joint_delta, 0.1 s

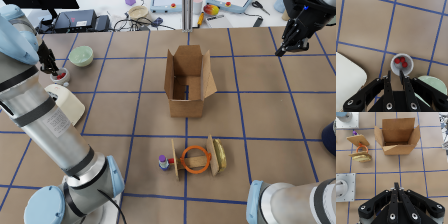R joints 75 -94 98 -91 -75 -104, 486 -301 312, 1 26 -97, 100 -3 0, 0. L joints -55 -119 -90 -57 94 -67, 608 657 101, 0 8 -100, 98 21 1, 30. Camera 1 -2 775, 49 10 -87, 6 -100 -8

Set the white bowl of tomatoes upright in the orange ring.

R500500500500500500499 L514500499491483522499
